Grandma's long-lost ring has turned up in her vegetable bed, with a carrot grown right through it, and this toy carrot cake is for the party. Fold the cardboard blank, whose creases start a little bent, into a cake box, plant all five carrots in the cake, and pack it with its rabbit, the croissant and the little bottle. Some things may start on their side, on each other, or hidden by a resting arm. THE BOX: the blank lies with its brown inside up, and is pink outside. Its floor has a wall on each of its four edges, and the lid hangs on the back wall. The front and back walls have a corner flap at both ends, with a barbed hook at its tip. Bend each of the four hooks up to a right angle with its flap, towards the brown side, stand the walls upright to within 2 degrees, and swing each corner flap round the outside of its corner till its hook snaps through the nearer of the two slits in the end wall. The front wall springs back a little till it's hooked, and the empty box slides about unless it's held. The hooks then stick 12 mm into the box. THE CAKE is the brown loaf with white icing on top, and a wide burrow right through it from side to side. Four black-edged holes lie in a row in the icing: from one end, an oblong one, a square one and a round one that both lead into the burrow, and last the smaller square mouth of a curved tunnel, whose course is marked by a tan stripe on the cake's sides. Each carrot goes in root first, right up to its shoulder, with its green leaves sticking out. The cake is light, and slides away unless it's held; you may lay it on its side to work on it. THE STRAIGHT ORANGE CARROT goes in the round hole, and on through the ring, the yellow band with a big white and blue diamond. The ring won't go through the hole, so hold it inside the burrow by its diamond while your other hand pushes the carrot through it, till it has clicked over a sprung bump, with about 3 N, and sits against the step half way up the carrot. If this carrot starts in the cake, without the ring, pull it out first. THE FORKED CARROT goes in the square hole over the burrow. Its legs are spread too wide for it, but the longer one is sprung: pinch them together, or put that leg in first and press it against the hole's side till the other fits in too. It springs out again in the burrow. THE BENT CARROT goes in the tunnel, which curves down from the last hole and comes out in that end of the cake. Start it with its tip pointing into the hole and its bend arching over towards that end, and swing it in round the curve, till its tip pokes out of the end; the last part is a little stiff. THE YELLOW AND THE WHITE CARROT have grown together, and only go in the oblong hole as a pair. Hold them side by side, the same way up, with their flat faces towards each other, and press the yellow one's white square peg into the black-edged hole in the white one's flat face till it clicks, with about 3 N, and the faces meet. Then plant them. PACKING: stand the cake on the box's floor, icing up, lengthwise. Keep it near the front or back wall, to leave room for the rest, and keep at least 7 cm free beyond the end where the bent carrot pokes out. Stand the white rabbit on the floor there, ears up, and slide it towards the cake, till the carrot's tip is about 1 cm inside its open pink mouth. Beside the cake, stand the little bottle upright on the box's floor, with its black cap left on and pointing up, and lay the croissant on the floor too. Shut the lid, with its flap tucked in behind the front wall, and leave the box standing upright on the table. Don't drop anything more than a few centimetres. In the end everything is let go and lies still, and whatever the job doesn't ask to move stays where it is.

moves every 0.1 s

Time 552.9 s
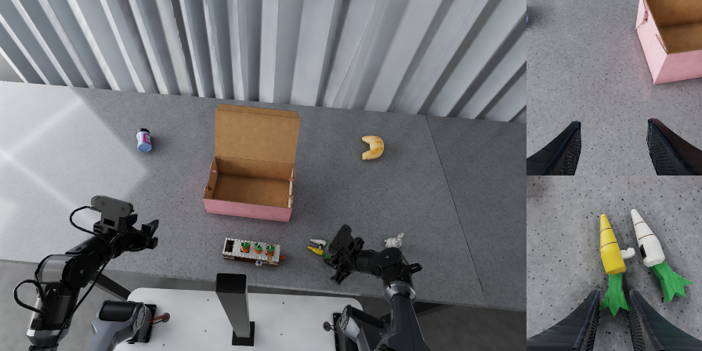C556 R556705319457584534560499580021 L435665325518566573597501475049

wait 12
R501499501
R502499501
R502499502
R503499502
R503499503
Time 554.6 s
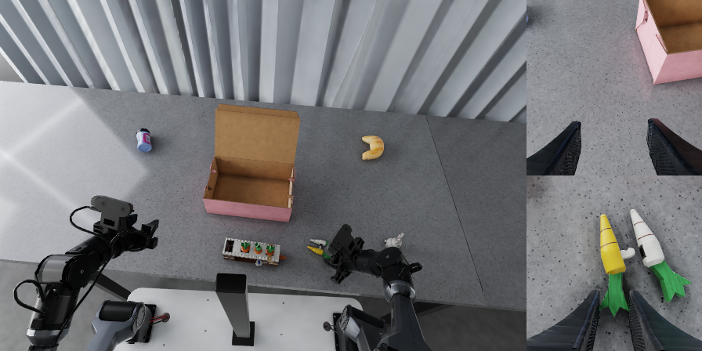C556 R556705319457584533561499580021 L435665325518566573597501475049

R503499502
R503499502
R503499502
R503499502
R503499502
R503499502
R502499501
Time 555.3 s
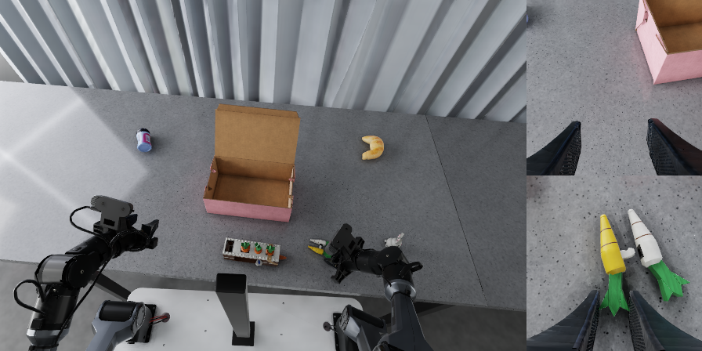C556 R556705319457584533561499579021 L435665325518566573597501475049

R502499501
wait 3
R501499502
R501499503
R501499504
R501499504
R501499504
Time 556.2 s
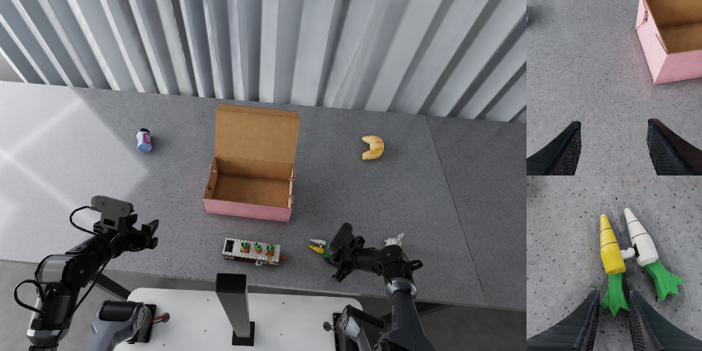C556 R557705320457584533561500579021 L435665325518566573597501475049

R501499503
R501499502
R500499502
R500499502
R500499502
hold
R500499502
R500499502
R500499502
hold
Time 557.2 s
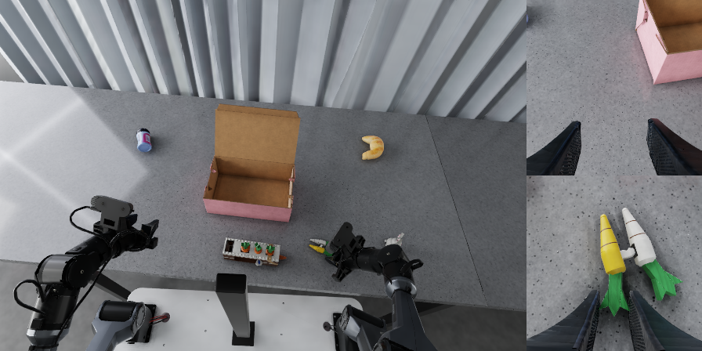C556 R557705320458584533561499579021 L435665325518566573597501475049

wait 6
R500500501
hold
hold
hold
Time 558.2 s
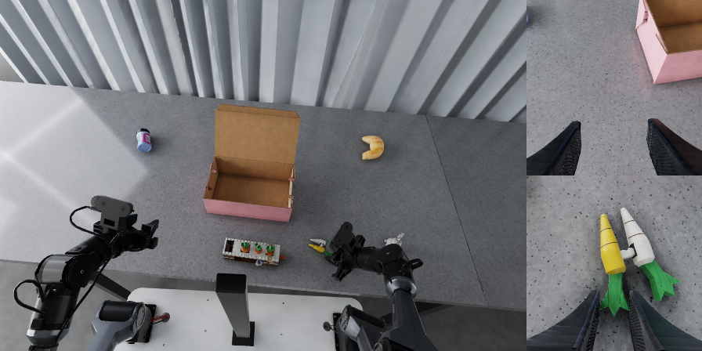C556 R557705321458584533561499579021 L435665325518566573597501475049

R500500500500500500514
R500500500500500500507
hold
hold
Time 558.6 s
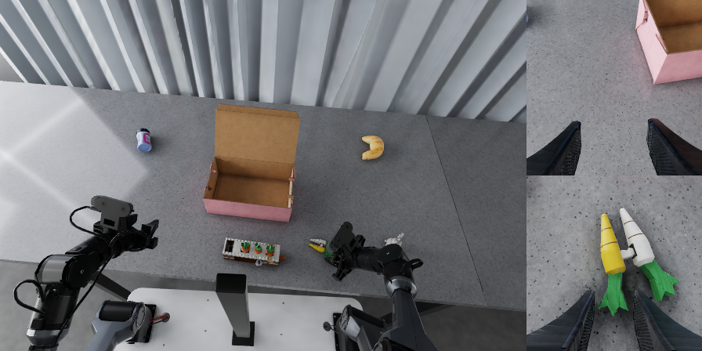C556 R557705321458584533561499579028 L435665325518566573597501475049

hold
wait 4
R500495500
R500490500
R498481501500497500534
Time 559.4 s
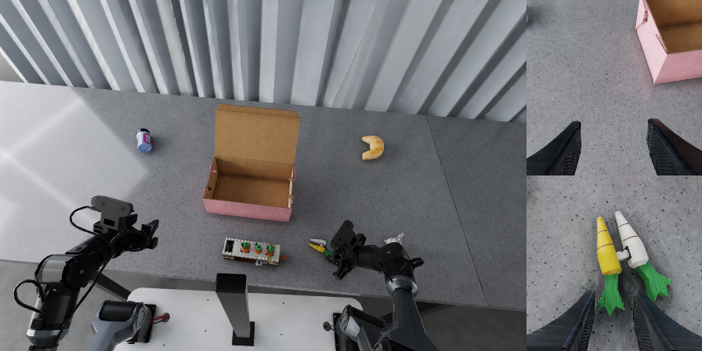C556 R558703322458585533561499579043 L435665325518566573597501475049

R496475501499493500534
R489478508499482498519
R484483515499472496500
R486491513499475496500
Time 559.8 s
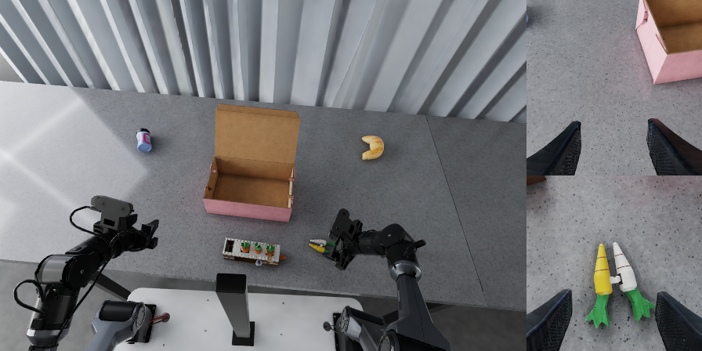C556 R555697326455586525544498590061 L435665325518566573597501475049

R490497508499482497500
R495500501499491499500
R497499498499495500500
R499499496
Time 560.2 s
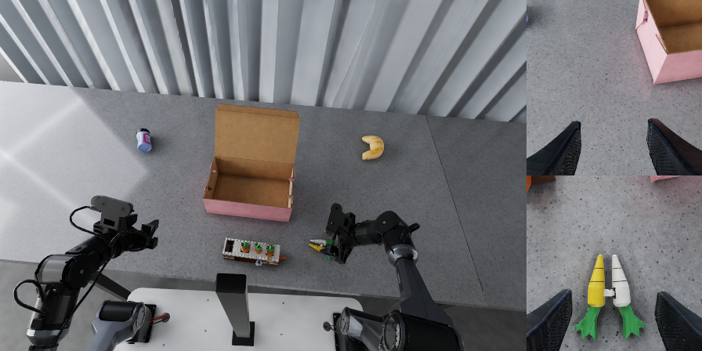C556 R553697328454587518534499594061 L435665325518566573597501475049

R499498496
R499498496
R499499497
R499499497
R499499497
R499498497
R499498497
R500498497
R500498497
R499499497
R499499497
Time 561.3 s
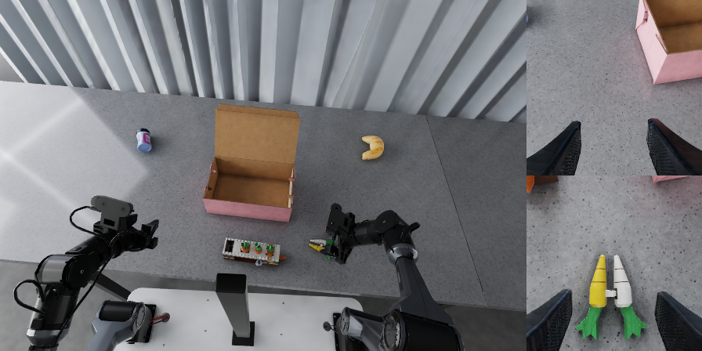C556 R553697328453587517534499594061 L435665325518566573597501475049

R500499497
R500499497
R500499497
R499499497
R499499497
R500499497
R500499497
R499499497
R499499497
R500499497
R500499498
R499501497501499500495
R498504497501498500495
R497512497501497499491
R496519497500496499493
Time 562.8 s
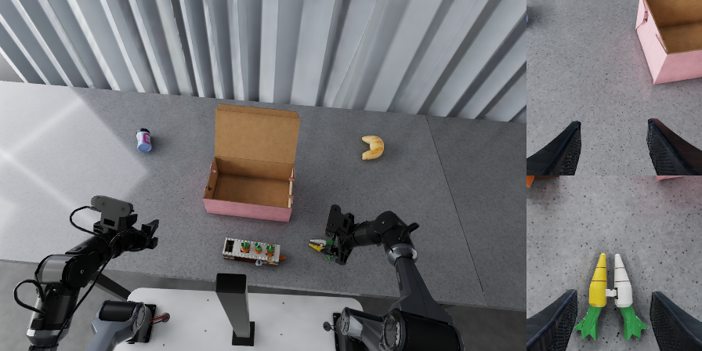C556 R553699328454587517531498595052 L435665325518566573597501475050

R495522497500496500500
R495522498500496501500
R496515498
R497509498
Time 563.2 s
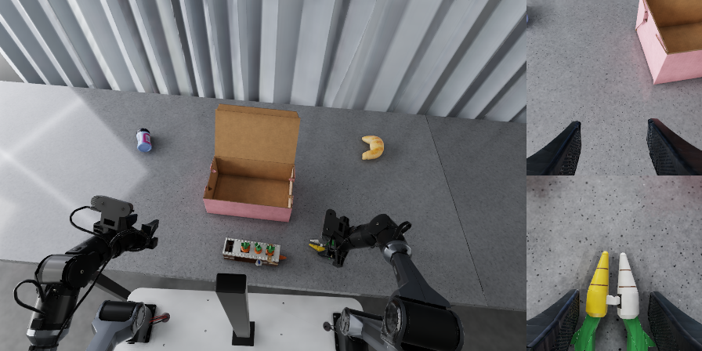C556 R552705328453587515527498596051 L435665325518566573597501475050

R498504497
R498502497
R498501496500500500495
R498501496500500500495
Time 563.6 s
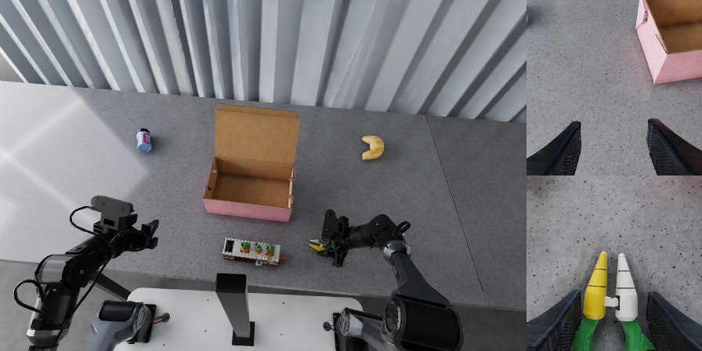C556 R551705328453587515527498596047 L435665325518566573597501475050

R499501496499500501494
R499501496
R499501495
R498501495
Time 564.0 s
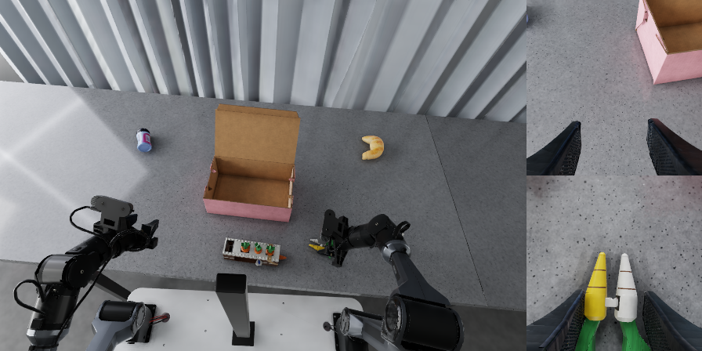C556 R551705328453587515527498596043 L435665325518566573597501475050

R498501495
R498501495
R498501495
R498501495
R499501496
R499501496
R500501496
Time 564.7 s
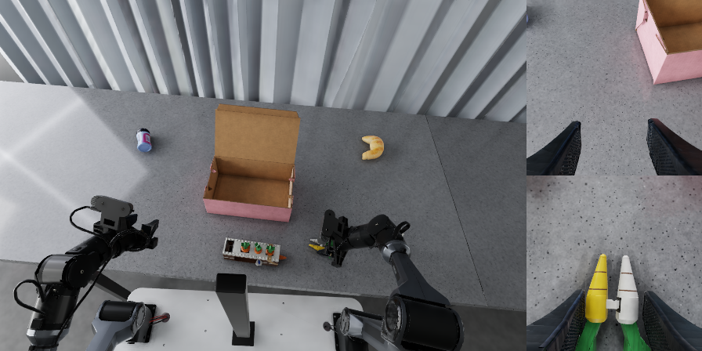C556 R551705328452587515527498596042 L435665325518566573597501475050

R500501496
R500501496
R500501496
R500501496
R500501497
R500501497
R500500497
R500500497
R500501497
hold
R500500498500499499495
R500500498500499499495
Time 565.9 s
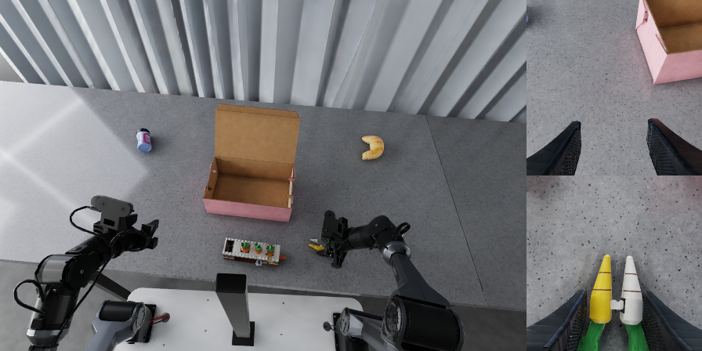C556 R551705327452586515527498596039 L435665325518566573597501475050

hold
hold
hold
hold
hold
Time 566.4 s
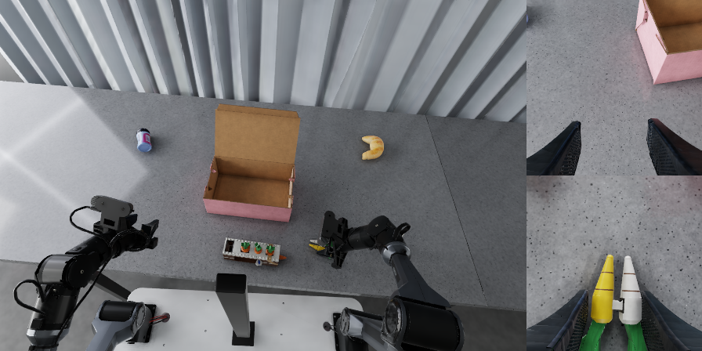C556 R551705327452587515527498596038 L435665325518566573597501475050

hold
hold
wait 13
R500500501500500500495
R501500501500501500495
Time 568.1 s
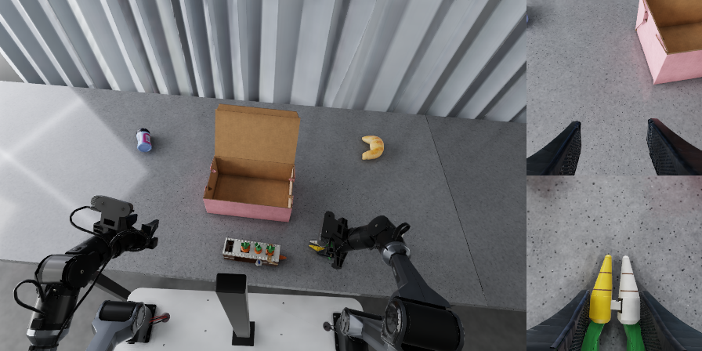C556 R551705327453587514526498597035 L435665325518566573597501475050

hold
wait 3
R500500501500501500495
R500500501500501500495
R500500501500500500495
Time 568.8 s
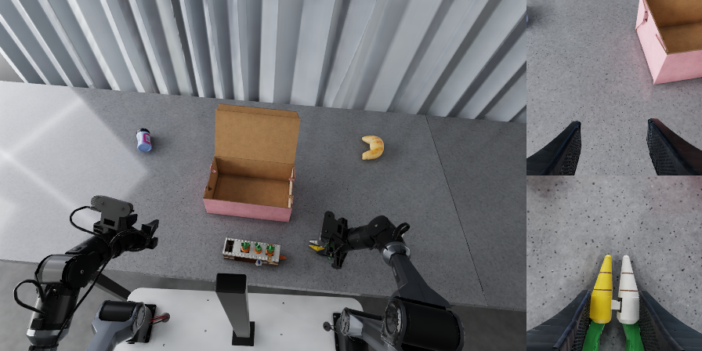C556 R551705327453587514526498597034 L435665325518566573597501475050

R500500501500500500505
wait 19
R500499500500500500490
R500497500
R500496500
R500495499
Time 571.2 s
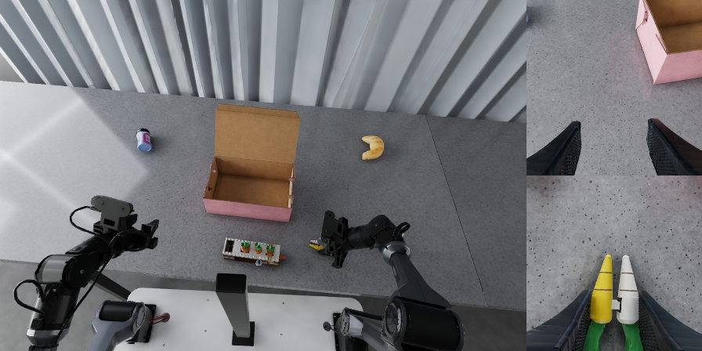C556 R551705327453587515526498596033 L435665325518566573597501475050

R499495499
R498496498
R498496498
R498496497
R498496497
R498496497
R497496497
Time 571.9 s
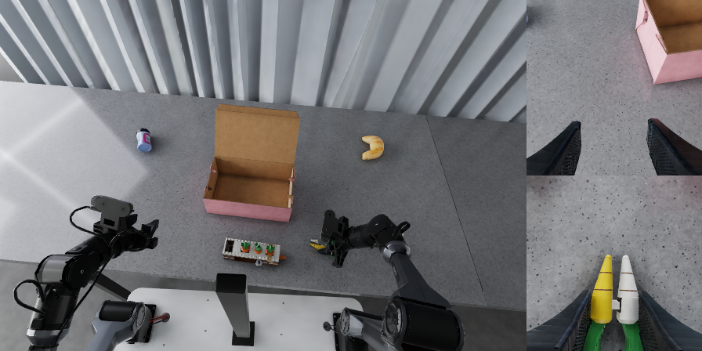C556 R551705328454587515527498596033 L435665325518566573597501475050

R497496497
R498497498
R498497498
R498497498
R498497498
R498497498
R498497498
R499497498
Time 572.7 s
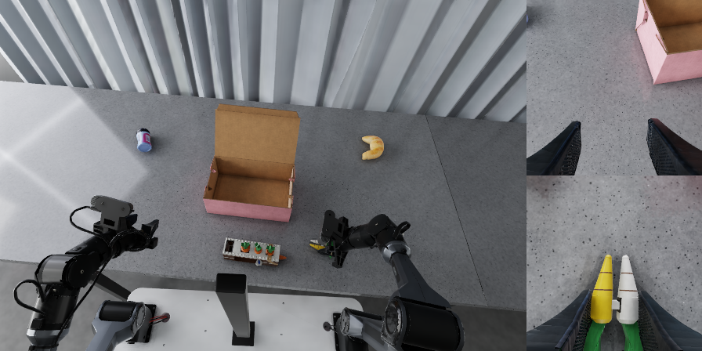C556 R551705327453587514527499596033 L435665325518566573597501475050

R499498499
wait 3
R500501500
R500502500
R500503500
R500503500
R500503500500500501508
R500503500
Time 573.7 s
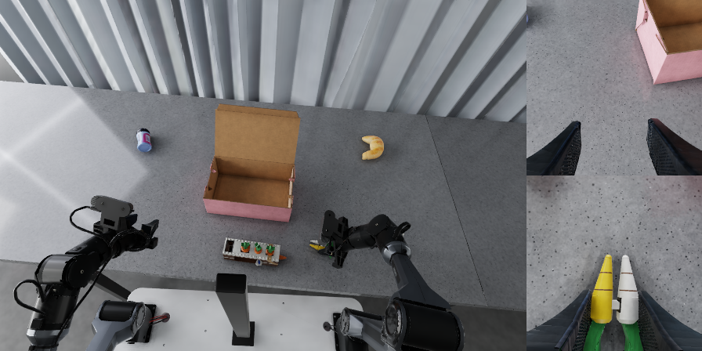C556 R551704327453587514526498597033 L435665325518566573597501475050

R500503500
R500504500
R500504500
R500504500500502500514
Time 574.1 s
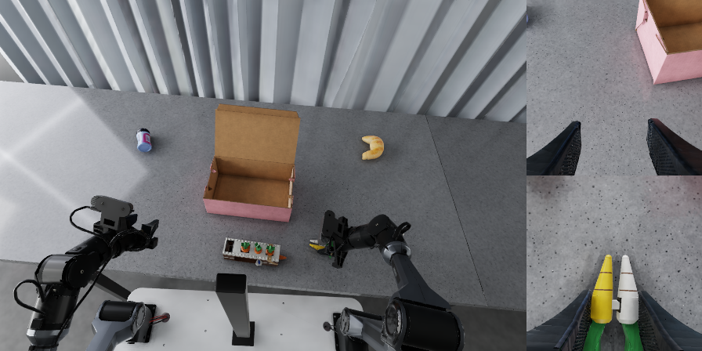C556 R551704327453587515525498597036 L435665325518566573597501475050

R501504500
R501503500499501500494
R500502499499501500487
R500502499499501500494
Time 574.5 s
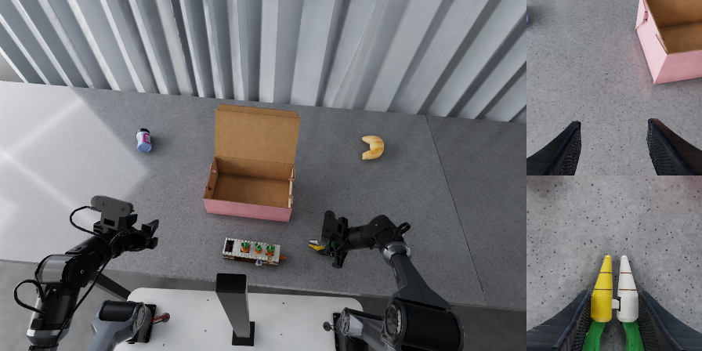C556 R551705327453587515526497597034 L435665325518566573597501475050

R500502500
R500502500
R500502500
R500502499
R500502499
R500502500
R500502500
R500502499
R500502499500500500505
R500502500500500500505
R500502499
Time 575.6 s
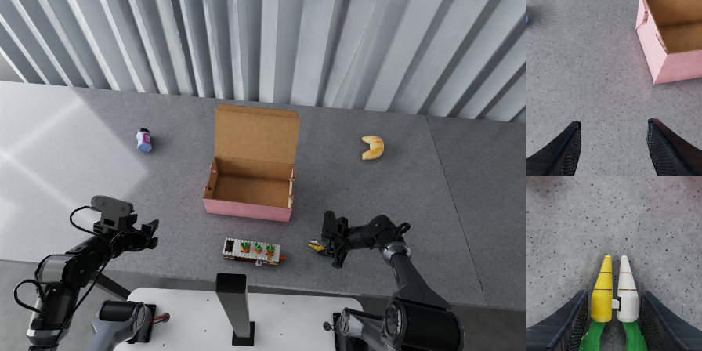C556 R551705327453587515526498597038 L435665325518566573597501475050

R500502499
R500502499
R500502500
R500502499
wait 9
R500498501
R500496501
R500495501
R500493501
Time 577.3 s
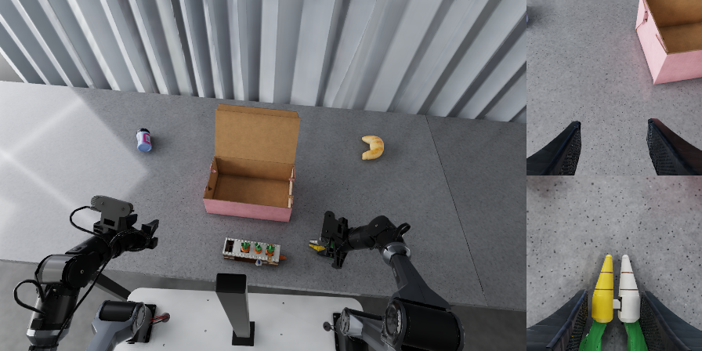C556 R551705327453587515526498596038 L435665325518566573597501475050

R500493501
R501494501
R501496500
R501496500
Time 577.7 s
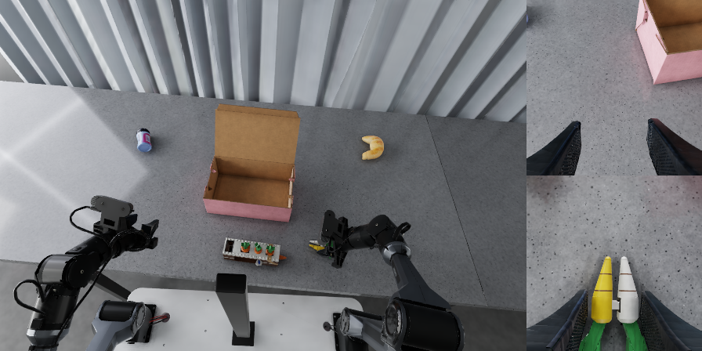C556 R551704327452587515527498596038 L435665325518566573597501475050

R501496500
R501496500
R501496500
R501496500
R501497500
R501498500500500500495
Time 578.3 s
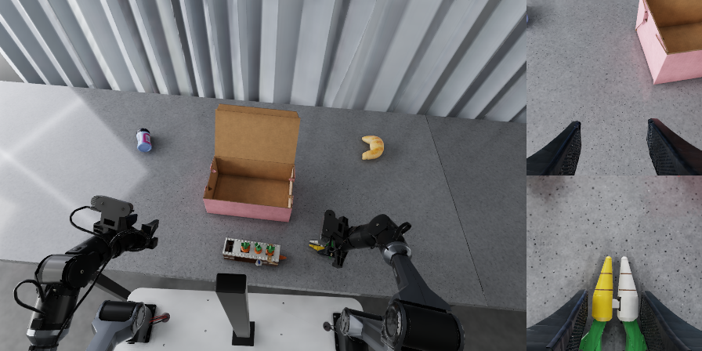C556 R551704327453587515526498597037 L435665325518566573597501475050

R500499501500500500495
R500499501500501500495
hold
hold
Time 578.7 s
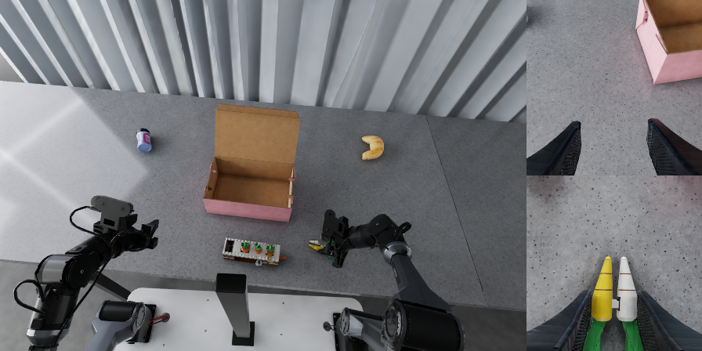C556 R551704327452587515527498596033 L435665325518566573597501475050

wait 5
R501498500
R500497500
R500497500500500500495
R500497500499500500495
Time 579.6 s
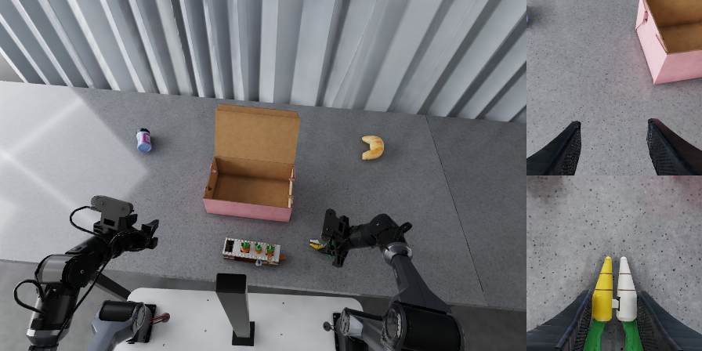C556 R551703327453587515527498596032 L435665325518566573597501475050

R500498499499499500495
R499499499500499500506
hold
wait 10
R500500499499500501505
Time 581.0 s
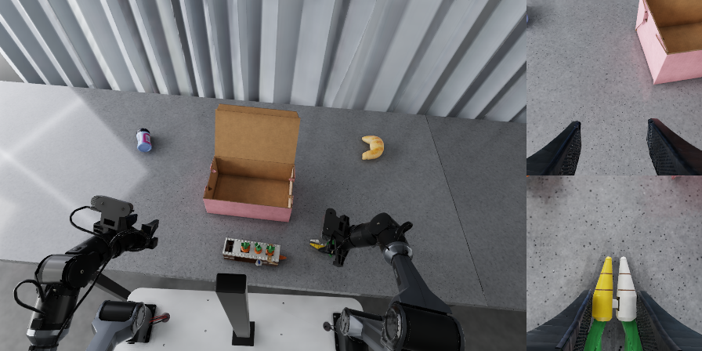C556 R551702327453587515527498596032 L435665325518566573597501475050

hold
hold
hold
hold
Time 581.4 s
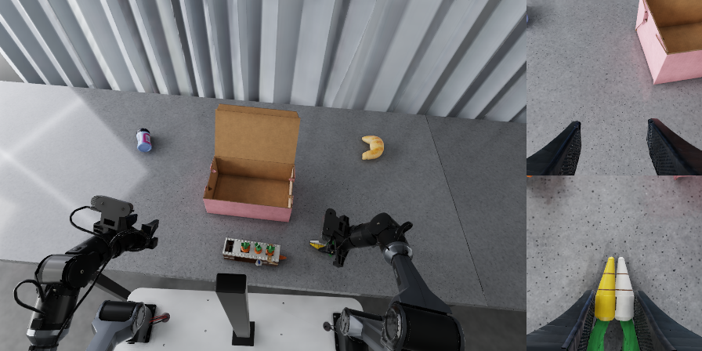C556 R551702327453587515526498596028 L435665325518566573597501475050

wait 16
R500502501500500500505
R500504501
R500504501
R501503501
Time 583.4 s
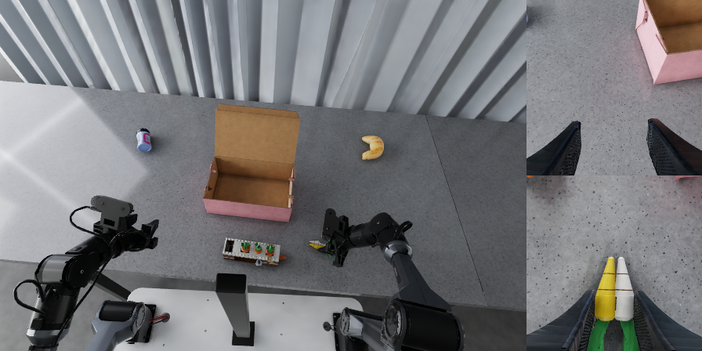C556 R551703327452587514526499597028 L435665325518566573597501475050

R501503500501501499514
R501503500
R501502500501501499495
R501502500501501499489
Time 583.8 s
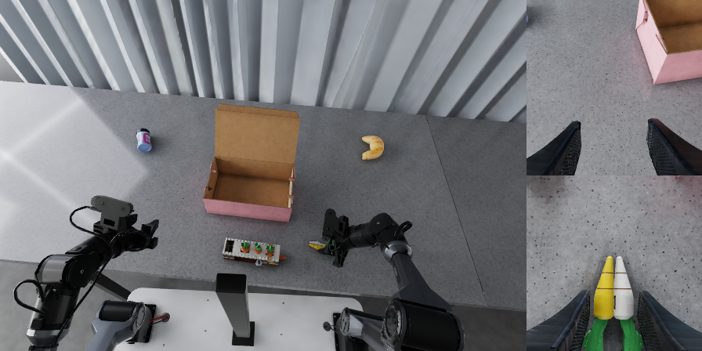C556 R551703327452587514526499597033 L435665325518566573597501475050

R501501500501501499494
hold
hold
hold
R500502500500501499506
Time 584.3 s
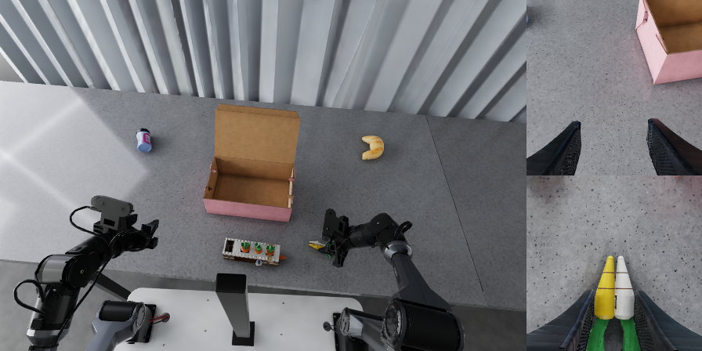C556 R551703327452587514526499596031 L435665325518566573597501475050

R500502500500500499506
R500505500500500500505
R500507499
R500507499
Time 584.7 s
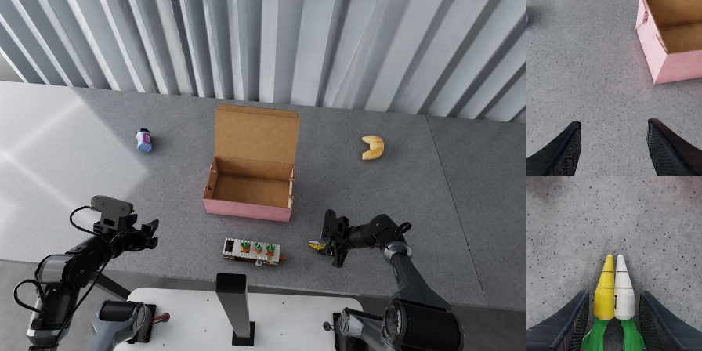C556 R551704327452587515527498596037 L435665325518566573597501475050

R500506500
R500504500
R500503500
R500503499500500500494
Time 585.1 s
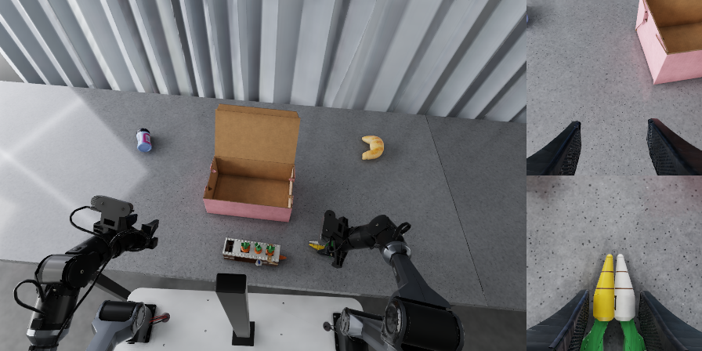C556 R551705327452587515527498596035 L435665325518566573597501475050

R500503499500500500494
R500502499500500500489
R500502500500500500489
R501501500500499499489
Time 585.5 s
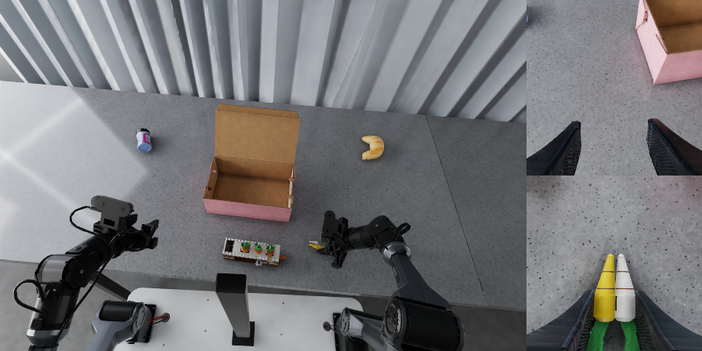C556 R551705327452587515527498596029 L435665325518566573597501475050

R501501500500499499494
R500501500500500500494
R500501500500500500494
R501502500500499499505
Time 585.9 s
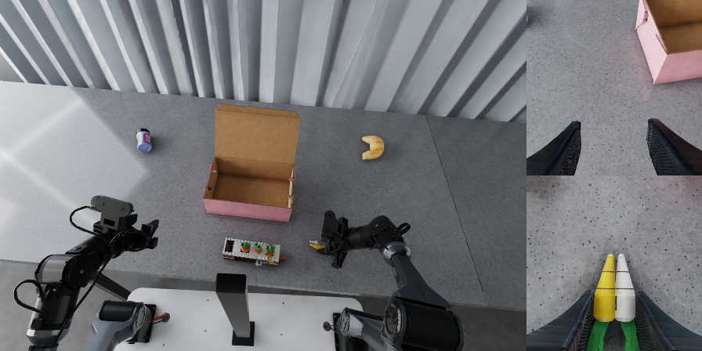C556 R551705327452587515527498596029 L435665325518566573597501475050

hold
hold
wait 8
R500496500 L501490500500500500520
R500491499 L502480500499501500520
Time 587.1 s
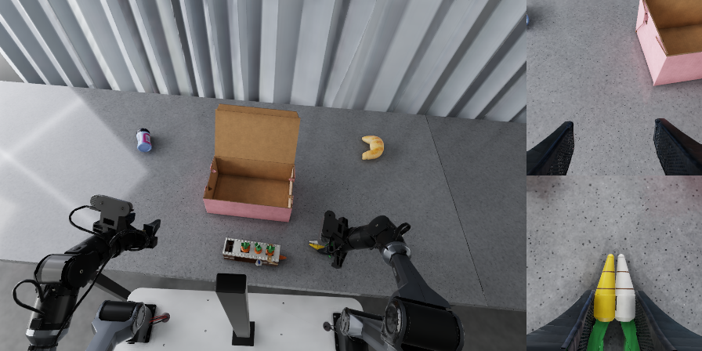C556 R551705327453587515527498596029 L435662325518565574597501475069

R501479500501502499500 L520474506497513504509
R500467500501503499500 L537474511494526508500
R499467505501509497500 L555482513493537512500
R498472509500515495500 L565489512494543514500
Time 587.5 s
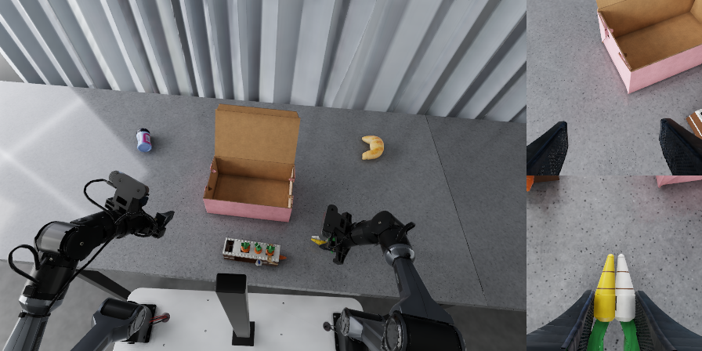C556 R551697328456588518533497594029 L447654330532571563585507449069

R495475517501524495500 L574499504495545514500
R493475524503531495500 L576506498496545513500
R496481522504524497500 L551506494497530509500
R500487517505514499500 L524503492498515504500
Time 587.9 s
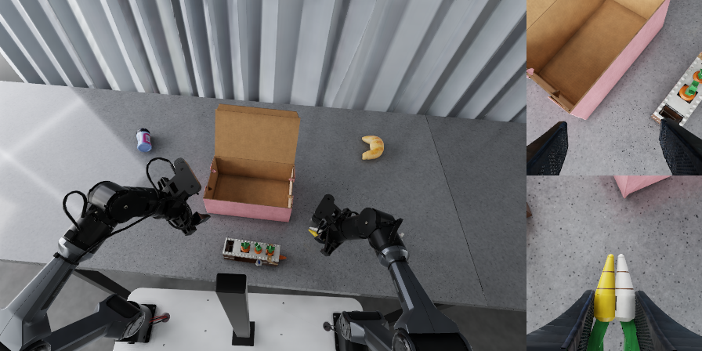C556 R548693332465590525555498584029 L468657332544579542555513418069

R502491512506505499500 L506497491500505501500
R502491511506502499500 L501496491
R503491511506502499500 L500496491
R503491510506502499500 L499496491
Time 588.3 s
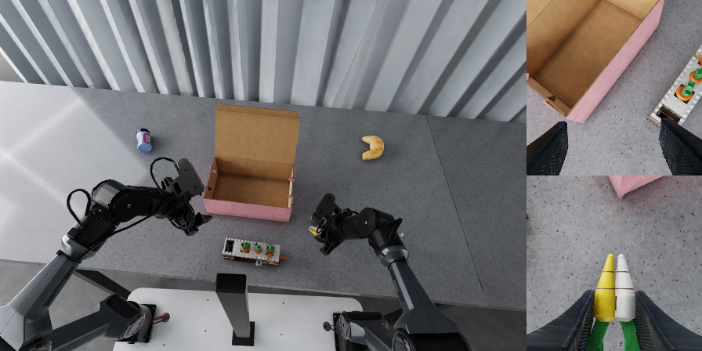C556 R548693332466590525556498583029 L469657332544580541553514417069

R502491510506501499500 L499496492
R502491510506501499500 L499496492
R502491510506501499500 L499496492
R502491510506501499500 L498496492
R502491510506501499500 L498496492
R502493509506501499500 L498496493
R502495506504501499500 L499496493
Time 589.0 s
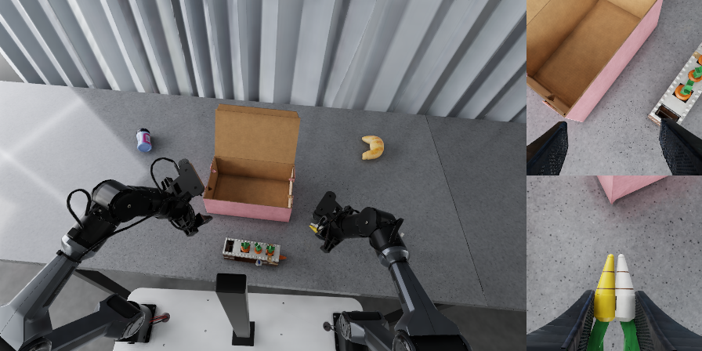C556 R549691334466590529557495582029 L469657332544580541553513416069

R501498503 L499496493
R501499502 L499496494
R501498502 L498496495
R501498502 L498496496
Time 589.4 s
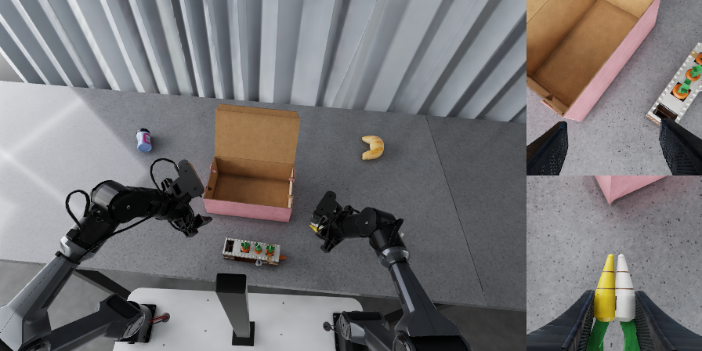C556 R549691334467590529557494582029 L469657331544580541553513416069

R501499502 L498497497
R500499502 L499498497
R500499502 L499498497
R501499502 L499498498
R501499502 L499498498
R501499502 L499498498
R501499502 L499498498
R501499502 L499498498
R493487511504511502500 L523507493499513503500
R485475520508521504500 L547515489498526507500
